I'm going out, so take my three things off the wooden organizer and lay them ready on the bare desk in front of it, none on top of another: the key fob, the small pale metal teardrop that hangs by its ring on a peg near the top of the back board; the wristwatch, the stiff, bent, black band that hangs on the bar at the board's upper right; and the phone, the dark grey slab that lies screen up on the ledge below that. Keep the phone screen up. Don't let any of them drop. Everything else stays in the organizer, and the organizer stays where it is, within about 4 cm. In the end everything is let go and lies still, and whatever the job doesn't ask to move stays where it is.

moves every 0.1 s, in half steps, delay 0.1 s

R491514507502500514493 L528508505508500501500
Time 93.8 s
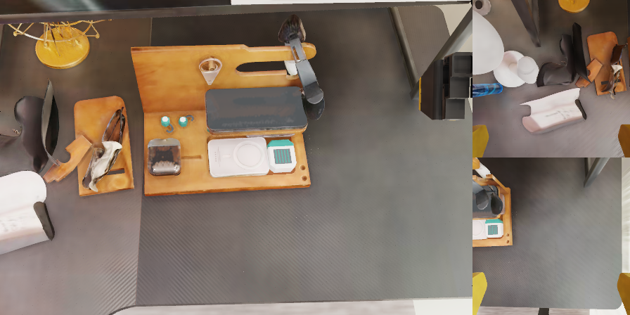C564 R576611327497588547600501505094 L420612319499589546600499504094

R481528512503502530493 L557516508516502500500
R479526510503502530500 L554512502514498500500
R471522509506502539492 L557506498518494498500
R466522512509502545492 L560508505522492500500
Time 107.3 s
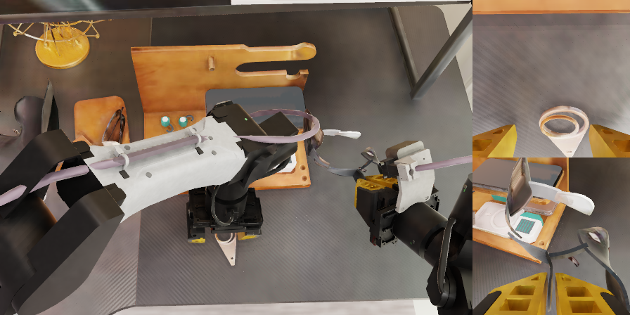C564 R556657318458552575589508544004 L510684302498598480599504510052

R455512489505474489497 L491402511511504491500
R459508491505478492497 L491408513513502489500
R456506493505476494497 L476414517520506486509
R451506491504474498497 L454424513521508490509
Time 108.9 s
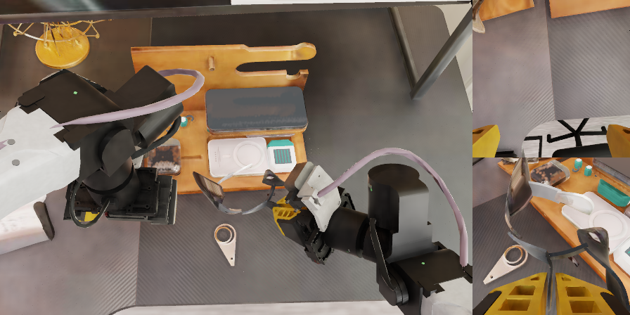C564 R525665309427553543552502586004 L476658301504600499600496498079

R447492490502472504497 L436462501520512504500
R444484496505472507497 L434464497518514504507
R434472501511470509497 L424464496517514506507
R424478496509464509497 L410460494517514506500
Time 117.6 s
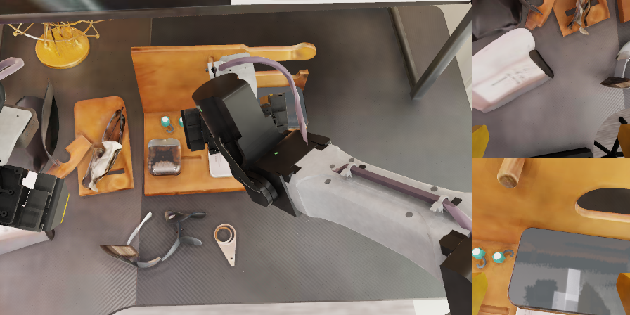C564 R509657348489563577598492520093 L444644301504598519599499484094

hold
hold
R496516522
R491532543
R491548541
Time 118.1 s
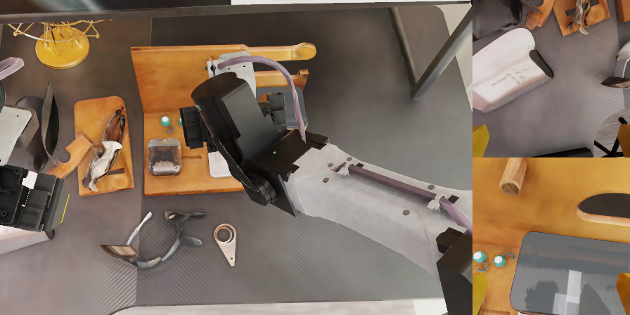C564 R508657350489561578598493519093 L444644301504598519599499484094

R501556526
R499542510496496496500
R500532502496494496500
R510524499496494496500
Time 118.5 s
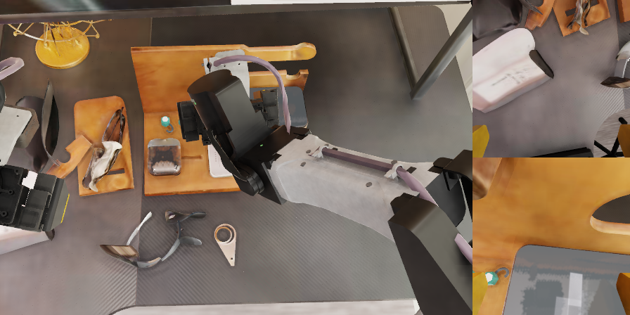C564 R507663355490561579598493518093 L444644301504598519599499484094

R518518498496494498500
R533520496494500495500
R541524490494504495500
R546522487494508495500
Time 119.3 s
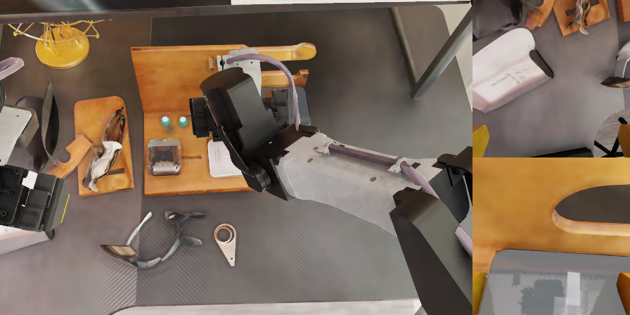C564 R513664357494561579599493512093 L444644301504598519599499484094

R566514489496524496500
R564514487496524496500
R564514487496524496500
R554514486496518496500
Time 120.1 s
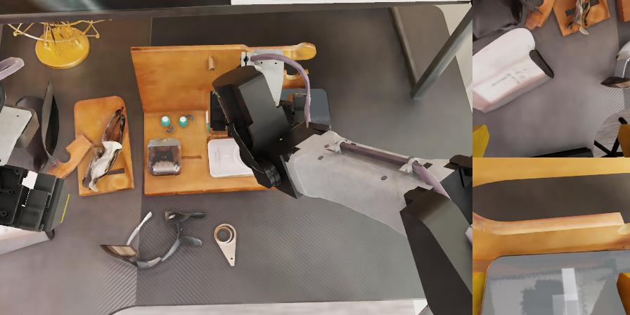C564 R521664358506561579600494497093 L444644301504598519599499484094

R515466477496504498500
R522458480500492502500
R527450491505480509500
R538464488503464510500
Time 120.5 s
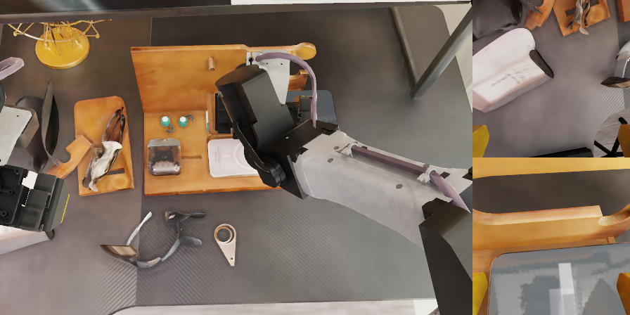C564 R524660356506562578600494497093 L444644301504598519599499484094

R551494477497450508500
R547514471493440505500
R538516466493432507500
R528512465495428510500
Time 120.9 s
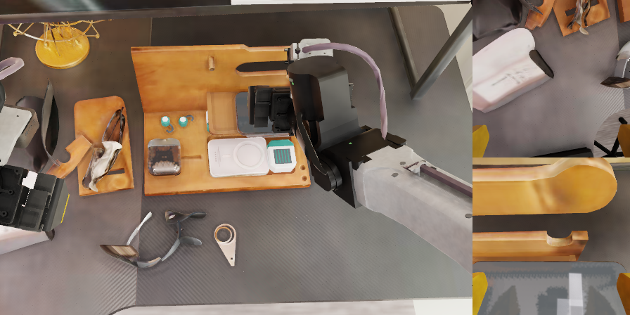C564 R535655356491560580599501511093 L444644300504598519599499484094

R522506462499426512500
R514506463500424514500
R508504463500422514500
R490506463501438512500
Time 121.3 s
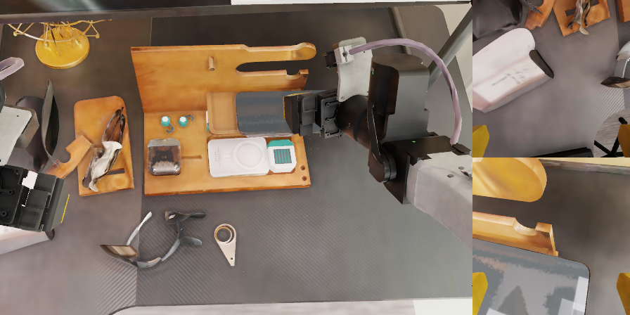C564 R545655355468560574593506535093 L444644300504598519599499484094

R483502474503438512500
R487500487500438514500
R491498491503450512500
R488492497507450513500
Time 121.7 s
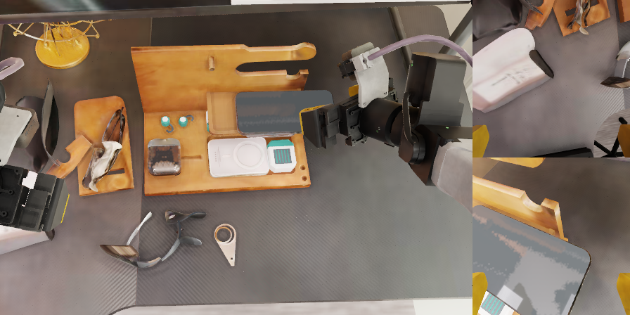C564 R548658353449561561582513555093 L444644300504598519599499484094

R484490496506450515500
R492494501506452515500
R492494501506454515500
R492492501508456515500
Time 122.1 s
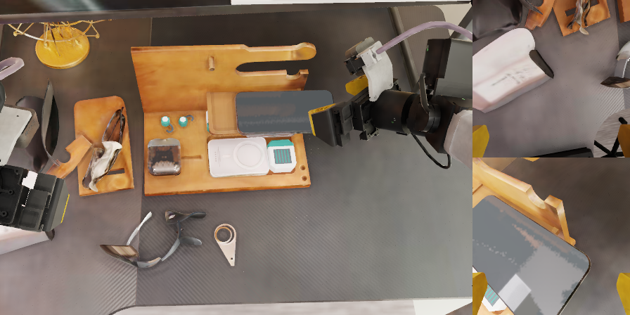C564 R548659354436560548570519569093 L444644300504598519599499484094

R494490503510458515500
R494490501511464513500
R492486499513472511500
R490484497515482510500
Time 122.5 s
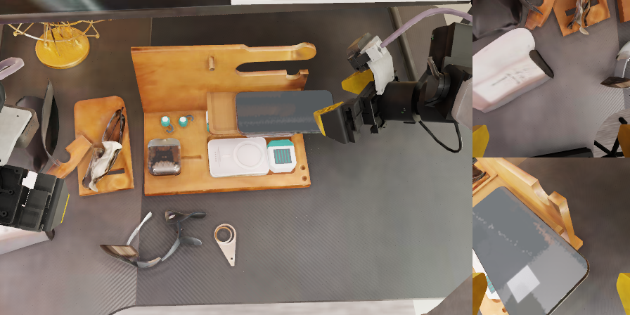C564 R549660355427559536557523579093 L444644300504598519599499484094

R490486495511488511500
R493490493507492511500
R495490493505492511500
R495494493503494508500
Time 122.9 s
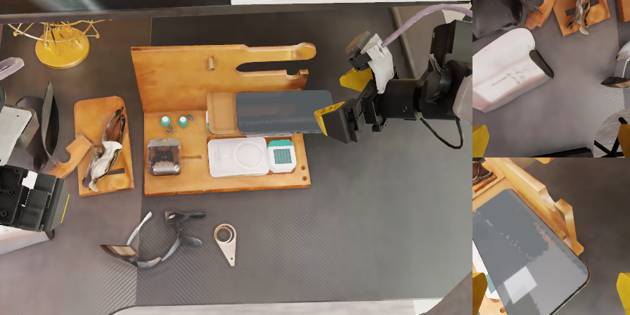C564 R548659355425556535553520582093 L444644300504598519599499484094

R494496495501496506500
R496500496
R498502496
R500504496
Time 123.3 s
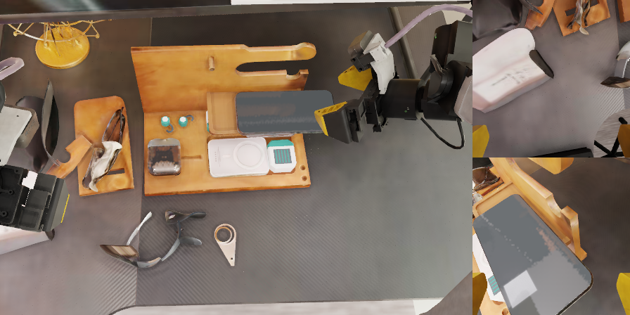C564 R548658355422553534551520584093 L444644300504598519599499484094

R500504498
R500504498
R500504498
R500504498
R500504498
R500504498
R502504498
R483510506502514504500
R464516516503526508500
R453520509493526509500
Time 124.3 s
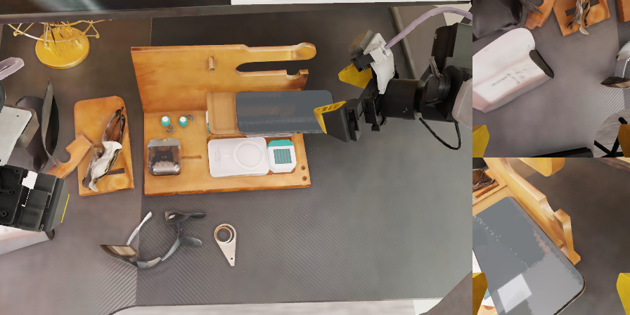C564 R547659357423550540553516583093 L444644300504598519599499484094

R445514504485520510500
R461506510489514505500
R471508511492512503500
R484510498492502497500
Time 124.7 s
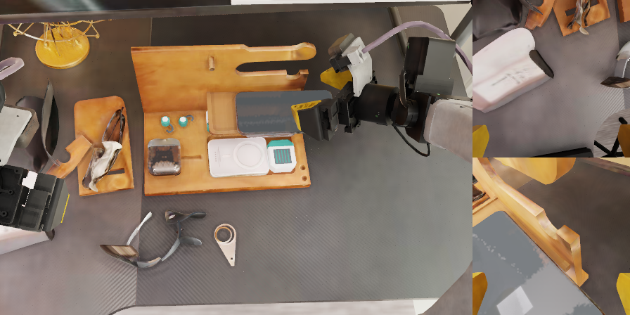C564 R540662359424547545558519579093 L444644300504598519599499484094

R493512487490494495500
R501508474493480489500
R507494475504466484500
R507482477514456483500
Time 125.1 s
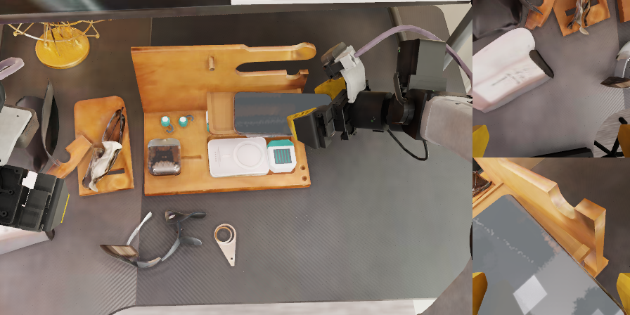C564 R539666354424555534556529578093 L444644300504598519599499484094

R510478481522450484500
R509482487526450483500
R509486491532450479500
R508492497537454472500
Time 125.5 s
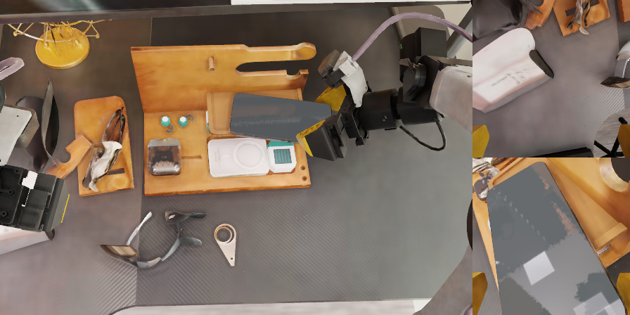C564 R540665347422561515540529587093 L444644300504598519599499484094

R510498499540458466500
R510504499538462462500
R509504495535462460500
R504496498528472469500
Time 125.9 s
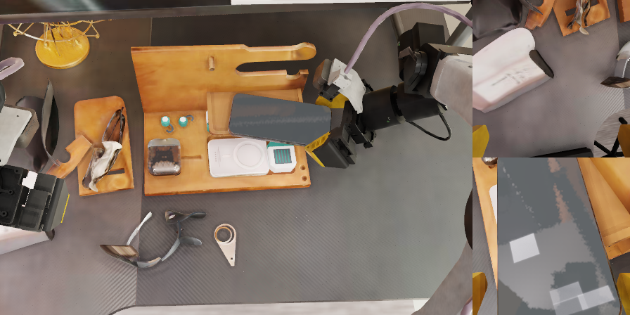C564 R542667344429570509525514596093 L444644300504598519599499484094

R505484507524482479500
R503476512519490488500
R501474512517492492500
R497474512515494494460
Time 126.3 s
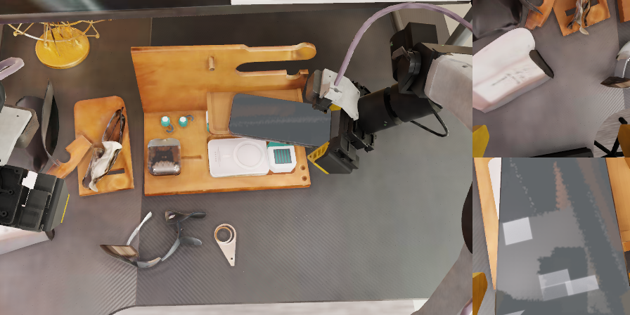C564 R543669343435575507518507598093 L444644300504598519599499484094

R497474512515494496460
R495474510512496497460
R495478510508498499460
R495482508506498503460
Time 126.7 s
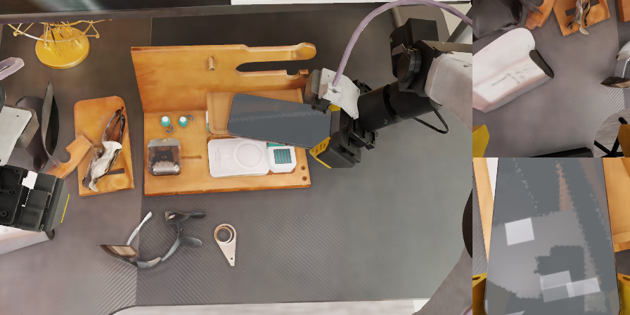C564 R544668344438578509516502599078 L444644300504598519599499484094

R494476495
R496472481
R498468464
R501474454
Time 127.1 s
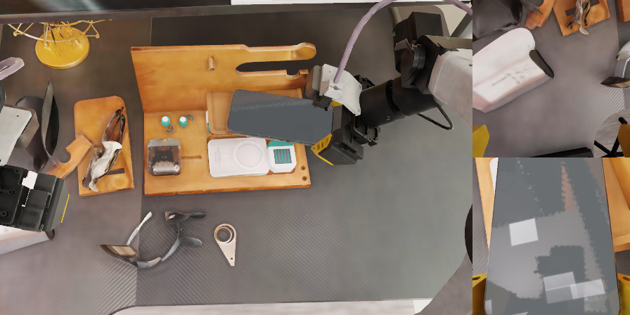C564 R543664343438578511515499599078 L444644300504598519599499484094

R502488448495502506490
R502502448491502505490
R499508452489502505490
R501508456489502505490
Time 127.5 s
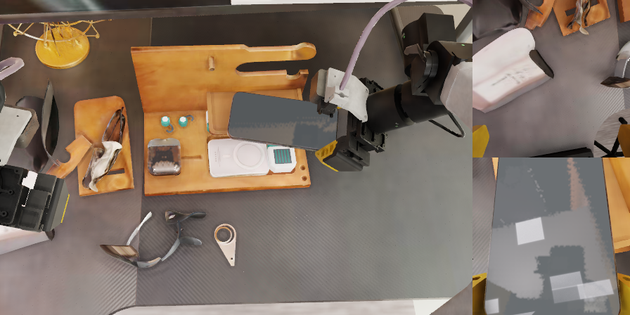C564 R543659338438578512515496599078 L444644300504598519599499484094

R502508462491502505490
R502510466491502505490
R504512466491502505490
R504512466491502505490
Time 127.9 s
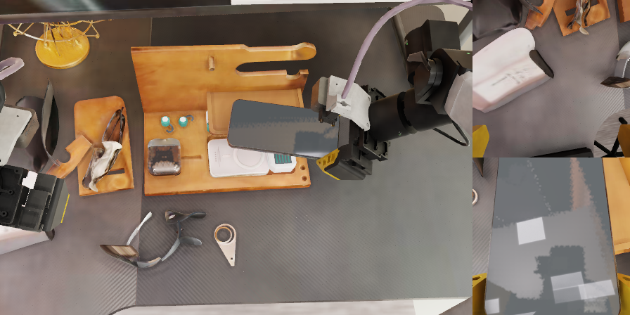C564 R543658334438578512514496599078 L444644300504598519599499484094

R504510466491504505490
R503512472491504505490
R502514478489504505490
R502518482489504505490
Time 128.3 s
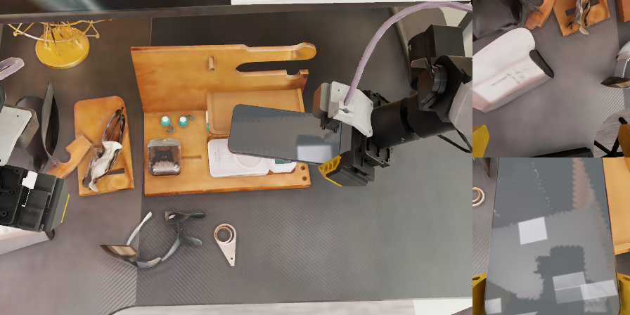C564 R543657332438578513514495599078 L444644300504598519599499484094

R502518484489504505490
R502518484489504505490
R502518484489504505490
R501514488491502505490
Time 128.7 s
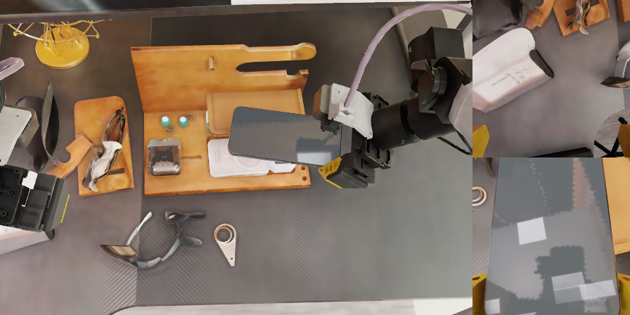C564 R544657331438578512514496599078 L444644300504598519599499484094

R499508494493502505490
R498506496496502504490
R498506496
R498506498
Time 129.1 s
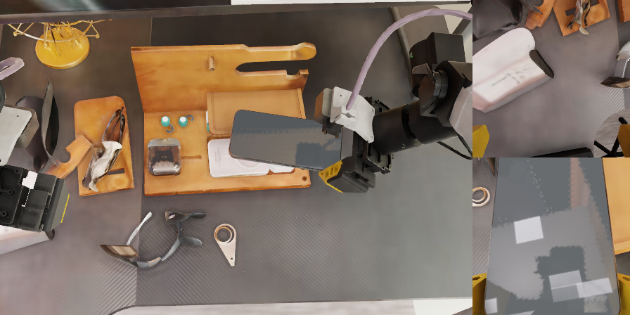C564 R544658330437577511515498599078 L444644300504598519599499484094

hold
hold
hold
hold
hold
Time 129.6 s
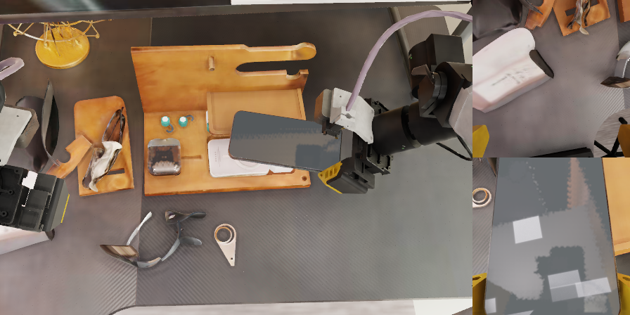C564 R544658330437577510515499599078 L444644300504598519599499484094

hold
hold
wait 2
R511506471500494500490
R520512444500488500490
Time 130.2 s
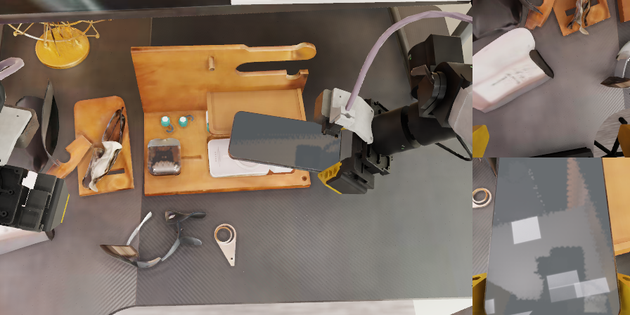C564 R544659329437577510516501599078 L444644300504598519599499484094

R528514425504482500490
R519498452512482499490
R519494454518480500490
R522500444516480500490
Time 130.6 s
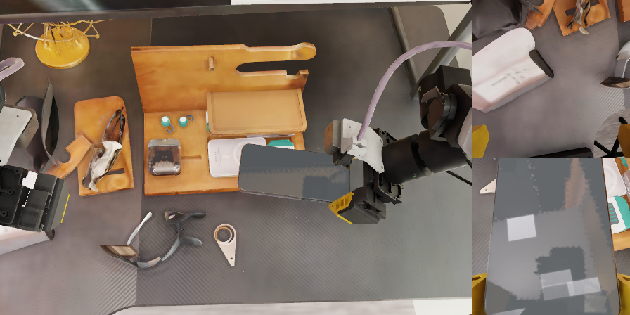C564 R548663318436577503512506599078 L444644300504598519599499484094

R526506426512478499490
R525520434514476500490
R525536440516476498490
R519556460515480496490
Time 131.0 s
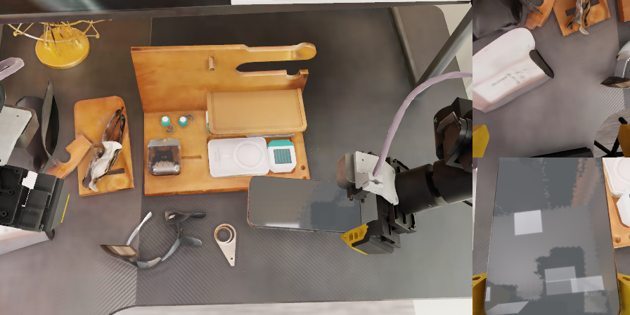C564 R551666307434575499506506600078 L444644300504598519599499484094

R512568481515484494490
R509566495511488495490
R507562493502492496490
R505548492500494496490
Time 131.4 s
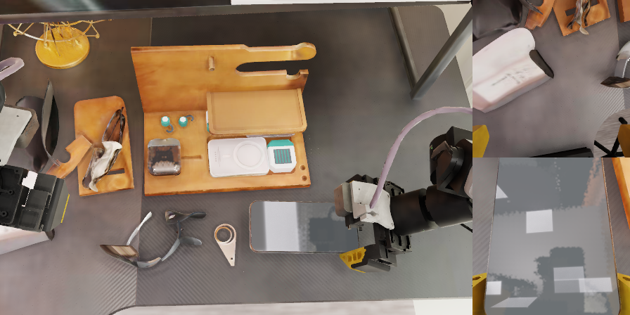C564 R552676304434575500500500600078 L444644300504598519599499484094

R507536495500494496490
R507526495500496496490
R506520497503496494490
R506512497503496494490
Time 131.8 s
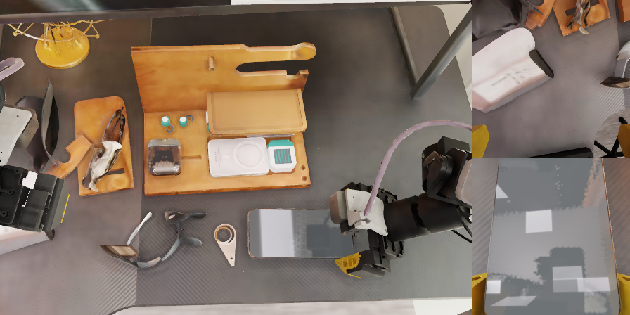C564 R552682303434575499500501600078 L444644300504598519599499484094

R506508497502496496490
R506506497502496496490
R506506497502496496490
R506506499502494496517
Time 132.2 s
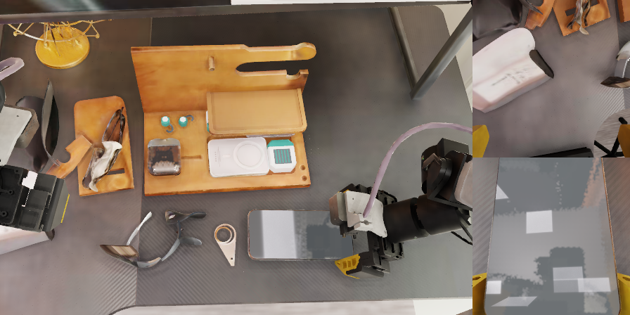C564 R552682303434575499500501600078 L444644300504598519599499484094

R504504498502496496517
R504504500500496496514
R504504500
R504504500
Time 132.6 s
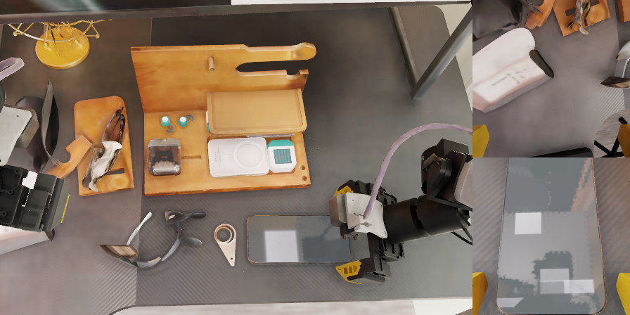C564 R552683303434575499498500600093 L444644300504598519599499484094

R504502500
R508478501
R510452501
R513430509
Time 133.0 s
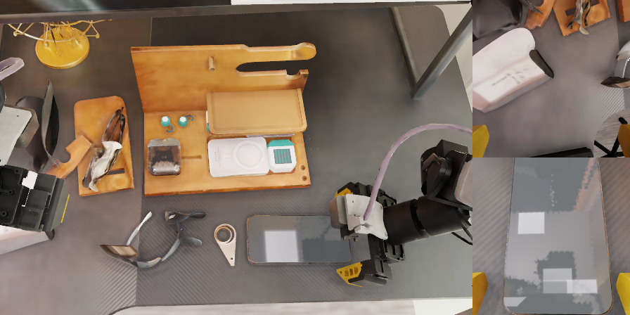C564 R553682301434575496498504600093 L444644300504598519599499484094

R518420522513502495500
R532410536513510495500
R547402547508518497500
R561394563509526495500
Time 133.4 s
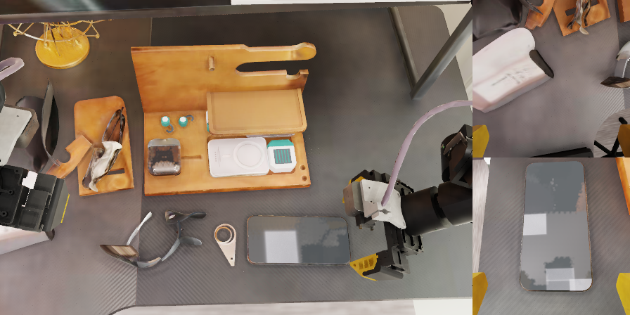C564 R555669303434575497501504600093 L444644300504598519599499484094

R565390566509530495500
R545426545508520497500
R523462525504512496500
R505486507498506500500
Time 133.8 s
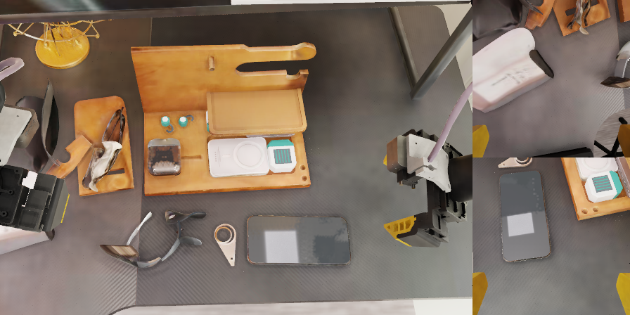C564 R564655312436576509512499599093 L444644300504598519599499484094

R502490504
R503490506
R503490506
R502492504
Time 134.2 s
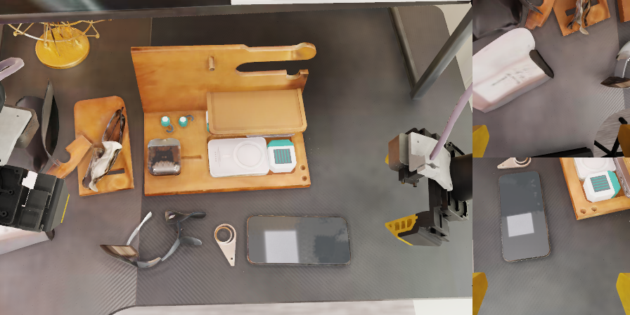C564 R565654312436576509513499599093 L444644300504598519599499484094

R500496502
hold
hold
hold
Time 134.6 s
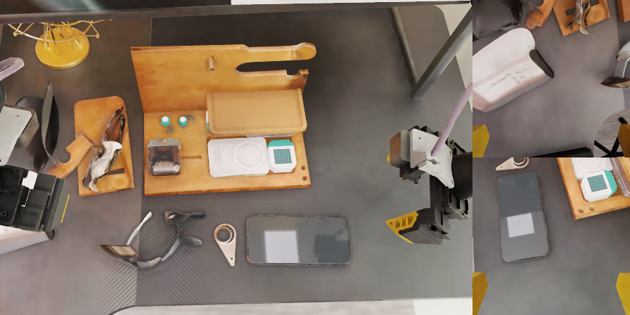C564 R565653312436577509515500599093 L444644300504598519599499484094

hold
hold
hold
hold
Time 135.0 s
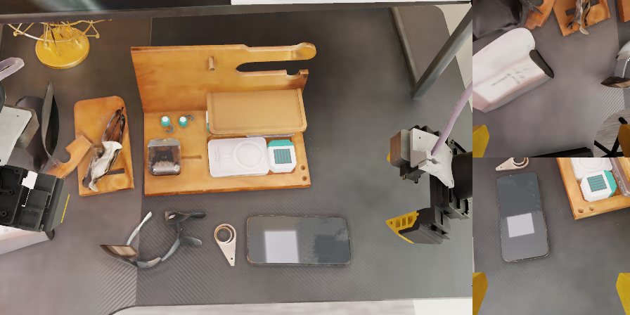C564 R565653312436577509515500599093 L444644300504598519599499484094

hold
hold
hold
hold
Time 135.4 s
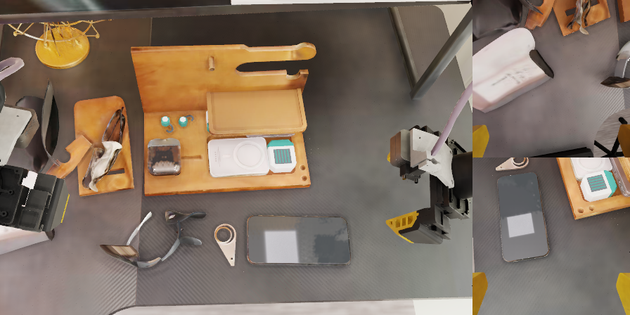C564 R565653312436577509515500599093 L444644300504598519599499484094

hold
hold
hold
hold
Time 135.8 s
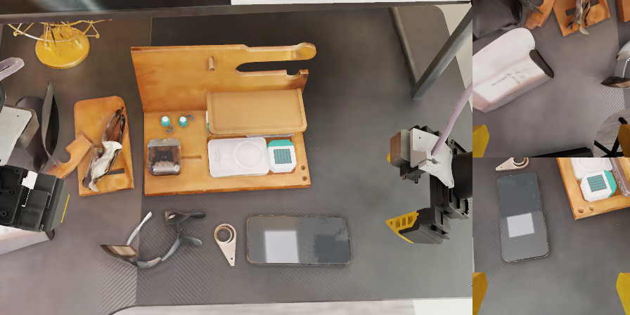C564 R565653312436577509515500599093 L444644300504598519599499484094

done
